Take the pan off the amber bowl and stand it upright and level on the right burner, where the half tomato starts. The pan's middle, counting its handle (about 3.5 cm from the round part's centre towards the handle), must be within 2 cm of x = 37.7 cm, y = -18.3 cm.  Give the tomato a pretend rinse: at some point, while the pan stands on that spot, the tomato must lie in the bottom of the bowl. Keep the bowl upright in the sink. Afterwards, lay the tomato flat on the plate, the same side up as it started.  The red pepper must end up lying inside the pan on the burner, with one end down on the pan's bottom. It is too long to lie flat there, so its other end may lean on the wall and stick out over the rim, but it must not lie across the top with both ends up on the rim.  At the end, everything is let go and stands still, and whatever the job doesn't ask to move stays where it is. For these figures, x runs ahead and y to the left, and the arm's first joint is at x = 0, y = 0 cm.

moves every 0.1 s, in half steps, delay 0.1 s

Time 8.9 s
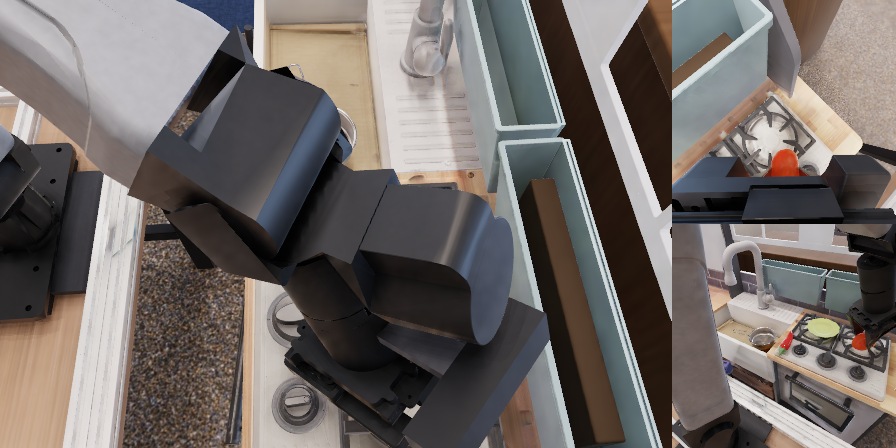C563 R502613275535589471436500423036

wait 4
R503502509499492502490
R507502519500486500490
R511502537500472500490
R512502549502462501490
R515500561502454501490
R515500568503448499490
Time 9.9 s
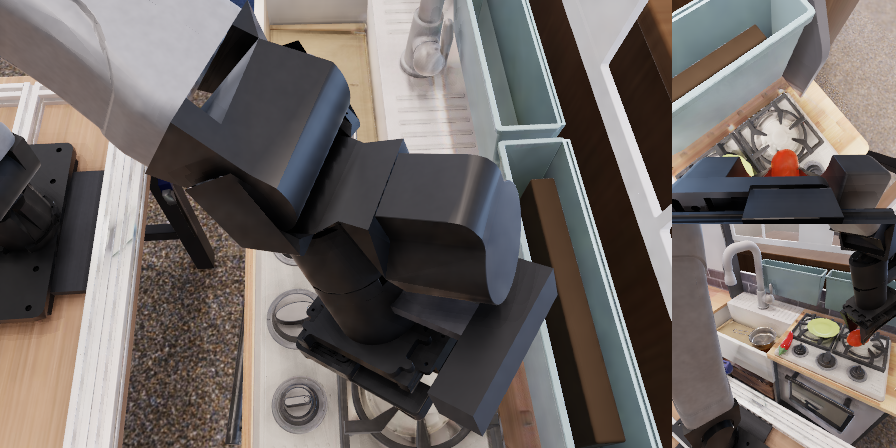C563 R504613279537589474445498416036

R513500569503446499490
R511500570501446498490
R511498570501446498490
R511498570502446497490
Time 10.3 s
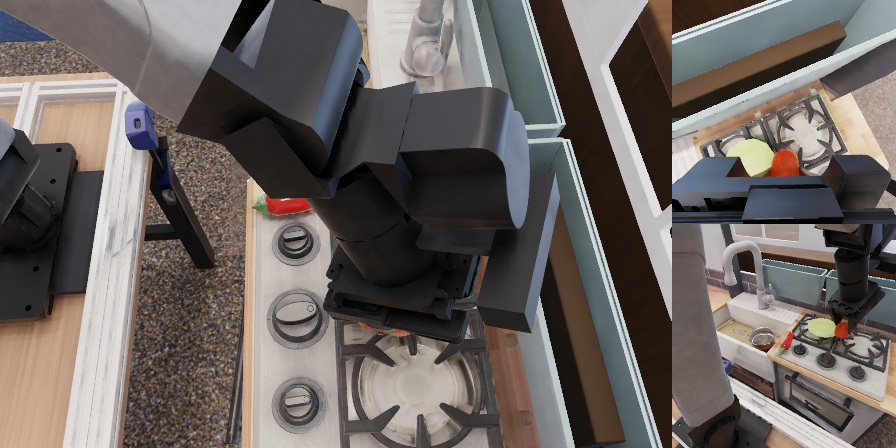C563 R507613290541590484468498405036

R510500567502446497490
R509500562502450497490
R507500543502462497490
R505510532502472497490
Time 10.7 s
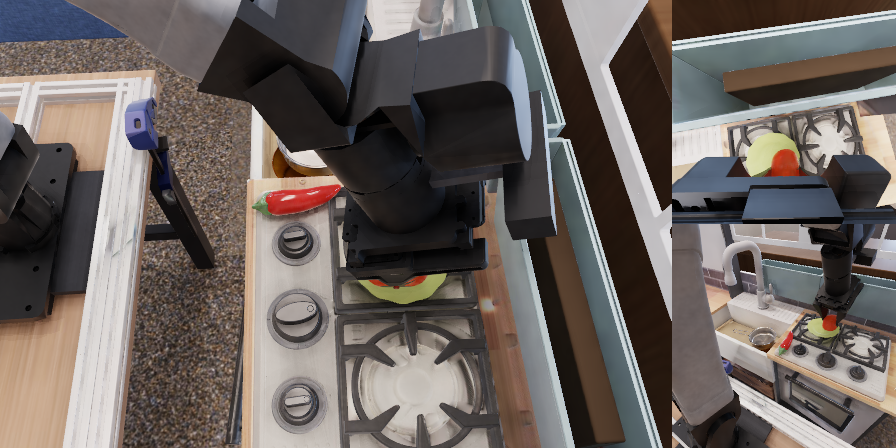C563 R509613300544590495492499400036

R507518522501478498490
R507526519501482498490
R503526517503486499490
R501534513504490501490
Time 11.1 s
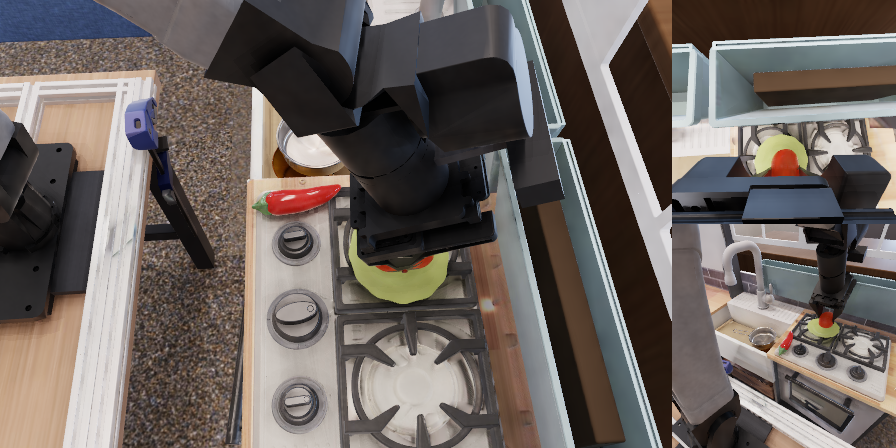C563 R511613303546589499501498400036

R497538508503492502490
R498542506503494502490
R497538505503494502490
R498536506503494502490
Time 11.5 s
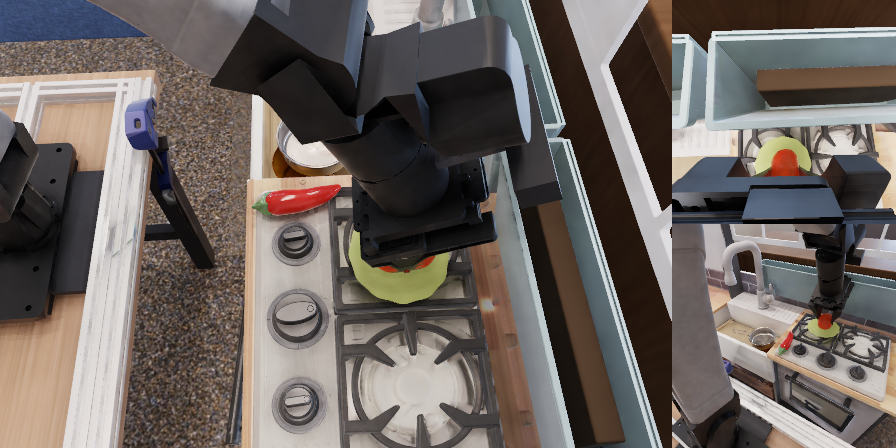C563 R511616303546589500502499400036

R498536506503494502490
R497532505503494502490
R494528506503494502490
R494524506
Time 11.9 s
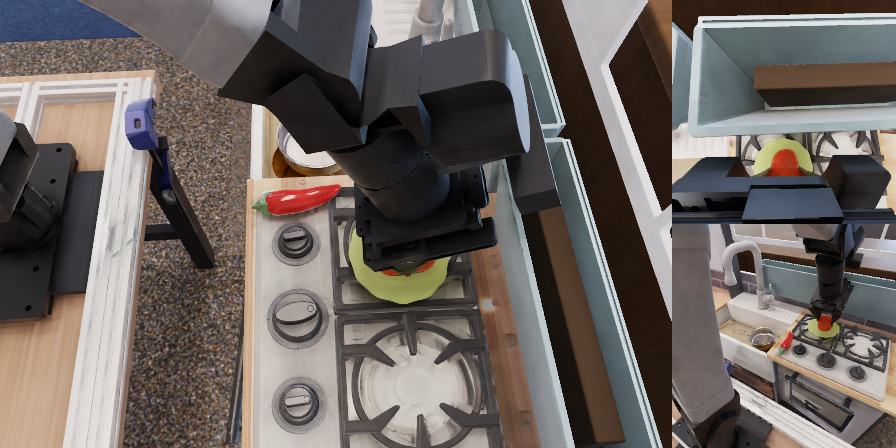C563 R512618303546589500503499400036

R494522506
R494522506
R494522506
R493520503
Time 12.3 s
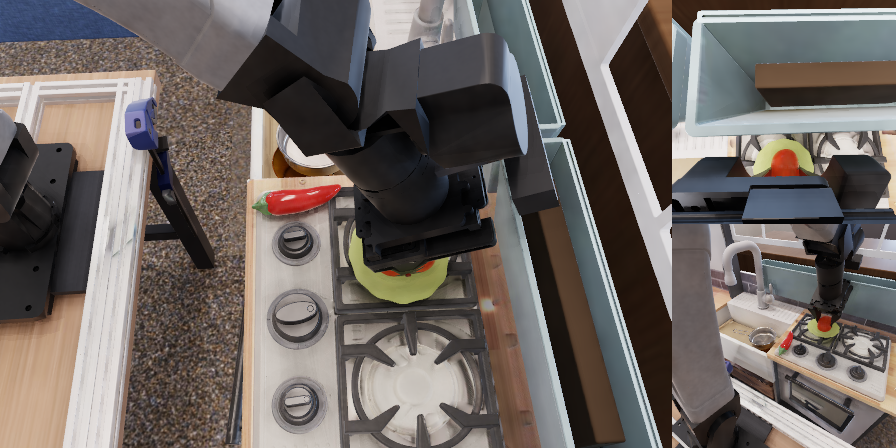C563 R512618304546589501504499400036

R496512502
R497506501
R494506501
R496506499
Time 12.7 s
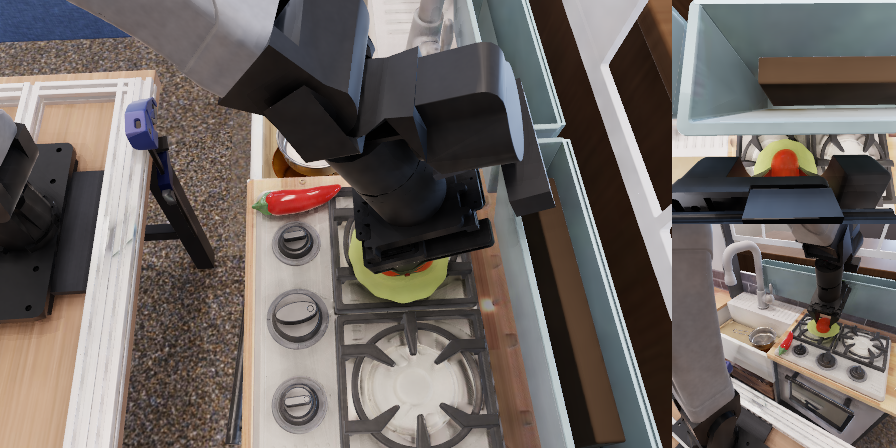C563 R512620304546589503505500400036

R494506501
R494506501
R494506501
R496506499
R496506499
R494506501
R494504501
R494504501501502503520
R496504499501502503520
R496504499501502503515
